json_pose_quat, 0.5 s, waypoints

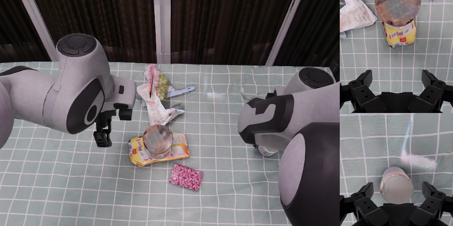R 487 -350 40, 0 0 -100, 1 -100 0, 85. L 463 106 133, 0 -2 -100, -100 -3 0, 85. Camera 84 -80 887, 50 3 -86, 7 -100 0
{"right": {"position": [0.487, -0.350, 0.040], "rotation": [0.002, 1.000, 0.005, -0.002], "gripper": 0.085}, "left": {"position": [0.463, 0.106, 0.133], "rotation": [0.005, 0.716, -0.698, 0.006], "gripper": 0.085}}

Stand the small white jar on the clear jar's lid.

{"right": {"position": [0.488, -0.348, 0.039], "rotation": [-0.001, 1.000, 0.008, -0.002]}, "left": {"position": [0.445, 0.156, 0.162], "rotation": [0.002, 0.711, -0.703, 0.000]}}
